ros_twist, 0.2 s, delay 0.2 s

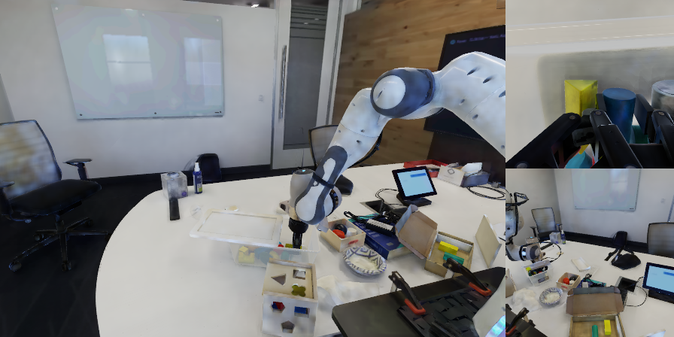R 543 200 24, -1 -1 -100, -87 49 0, 33. Camera -164 604 670, 90 -28 -35, -29 -96 2

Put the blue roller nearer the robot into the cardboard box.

twist: {linear: {x: 0.000, y: 0.000, z: 0.000}, angular: {x: 0.00, y: 0.00, z: 0.00}}
gripper: {position: 0.032}
